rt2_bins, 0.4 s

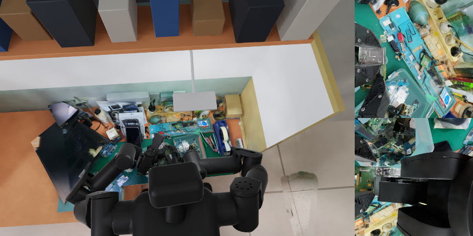R 287 25 107, 67 31 -67, 74 -38 56, 51. L 314 61 113, 48 -27 -84, -52 -86 -2, 30. Camera 52 -16 1270, 34 -1 -94, -6 -100 -1

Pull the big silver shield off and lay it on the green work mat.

0 128 129 129 129 128 128 151 121 131 138 127 129 127 255
